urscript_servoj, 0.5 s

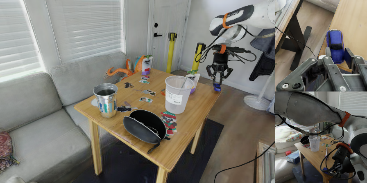R joints -26 23 -25 -94 25 74 20, 393 -287 38, -19 67 -72, 96 28 0, 30. Camera 338 592 441, 47 -71 -53, -83 -56 1
servoj([-0.4596, 0.4100, -0.4277, -1.6409, 0.4357, 1.2993, 0.3541])
rq_move(167)

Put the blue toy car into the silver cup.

servoj([-0.2837, 0.1967, -0.3720, -1.5243, 0.3331, 1.2231, 0.5285])
rq_move(226)
